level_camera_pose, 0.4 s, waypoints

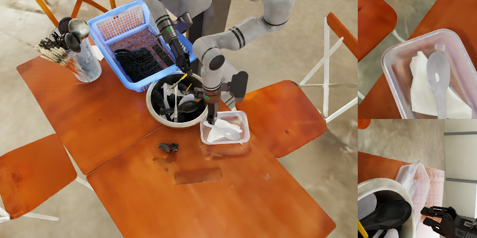R 39 716 547, 44 42 -79, 33 -90 -29, 4. L 132 805 408, 15 99 -6, -34 -1 -94, 29. Camera 916, 0 89 45, 100 0 0
R510679387544542421533410471004 L533701352515599494466499406029

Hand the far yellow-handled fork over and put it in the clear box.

R510679387545542421533410471000 L528689355503600492431496428030
